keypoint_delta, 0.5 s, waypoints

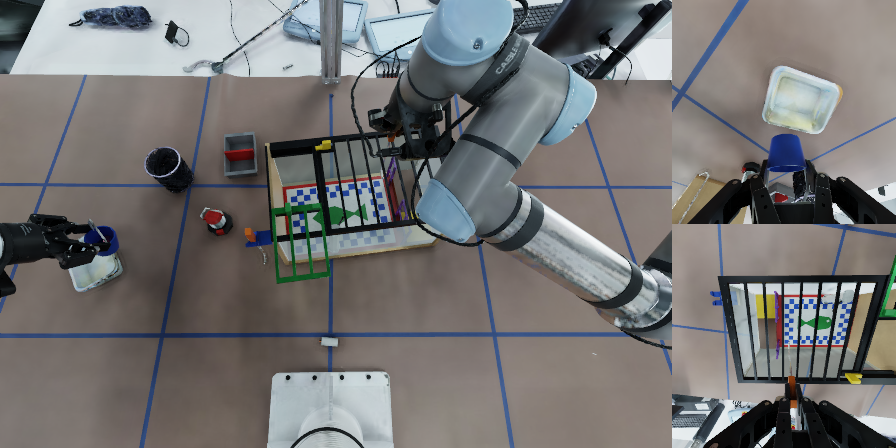R 123 513 392, -4 95 30, -99 0 -13, 12. L -522 670 218, 33 87 36, -74 0 67, 59. Camera 796, 1 94 35, 100 -1 0

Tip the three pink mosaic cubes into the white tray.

R499500500489500499513500502 L492495513453528403379532445
